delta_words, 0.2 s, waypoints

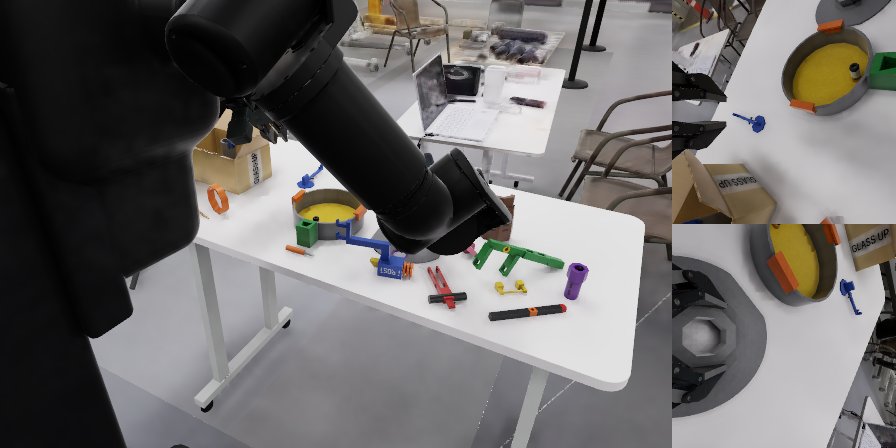R 160 608 959, -24 70 67, 94 0 33, 62. L -138 444 1129, 36 82 44, -93 28 25, 23. Camera 631, 0 52 85, 100 1 0

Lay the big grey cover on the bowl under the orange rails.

R up 7 tipaway 0 close 41 L right 0 tipaway 0 close 1
